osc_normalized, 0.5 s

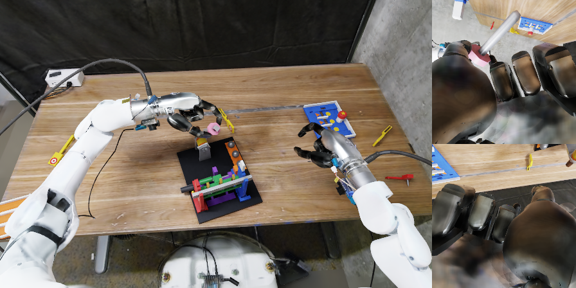R 445 -242 229, 49 57 -66, -85 49 -21, 32, tips -19 -145 239, -18 -187 241, 3 -143 142, 23 -147 143, 40 -148 124. L 494 0 259, -47 -66 -59, 71 -67 19, 32, tips -44 146 232, -44 188 232, -19 151 138, 1 153 133, 18 163 120. Camera 34 36 875, 55 -5 -83, -10 -100 0

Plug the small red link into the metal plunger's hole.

[-0.076, -0.429, -0.140, -0.274, 0.079, 0.017, 0.34, 0.000, 0.000, 0.000, 0.000, 0.000, 0.000, 0.000, 0.000, 0.000, 0.000, 0.000, 0.000, 0.000, 0.000, 0.000, -0.007, -0.007, -0.176, 0.261, -0.246, -0.080, 1.00, 0.000, 0.000, 0.000, 0.000, 0.000, 0.000, 0.000, 0.000, 0.000, 0.000, 0.000, 0.000, 0.000, 0.000, 0.000]
